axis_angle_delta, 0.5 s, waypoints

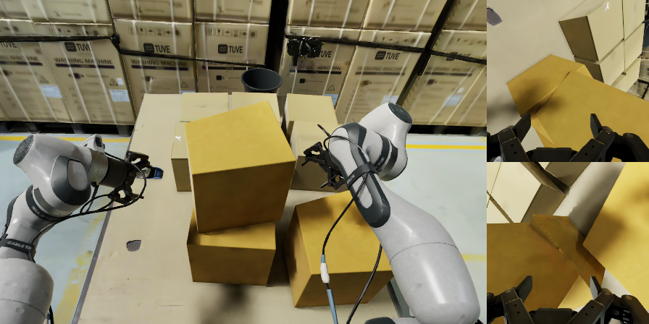R 505 -292 512, 24 34 -91, -67 -62 -41, 89. L 475 222 516, 38 -53 -76, 70 -38 61, 89. Camera -127 3 1235, 69 -7 -72, -5 -100 5

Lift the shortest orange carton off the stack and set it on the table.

right position: 7.1 5.0 5.4; rotation: 0.48 0.57 -0.67 26.2
left position: 4.8 -7.2 5.1; rotation: -0.69 0.57 0.44 34.0
